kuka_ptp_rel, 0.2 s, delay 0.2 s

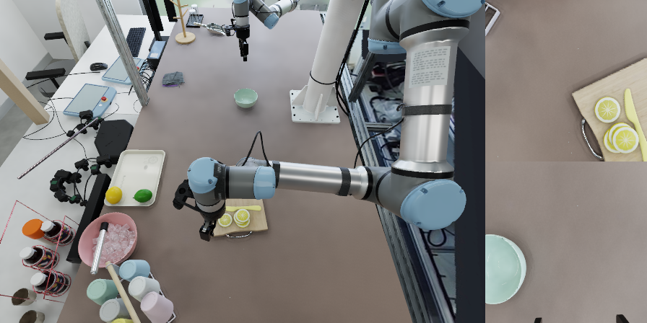R joints 41 -68 113 -88 126 52, 409 -194 178, -5 20 -98, 22 -95 -21, 73. L joints -93 -87 -97 -85 -138 19, 467 820 242, 1 -5 -100, -29 -95 5, 88. Camera 374 1117 1004, 2 -58 -82, -100 -3 0

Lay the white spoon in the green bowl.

R: PTP_REL {A1 1.38, A2 -1.26, A3 1.08, A4 -0.21, A5 1.14, A6 -1.03}
R: GRIP(87.4)
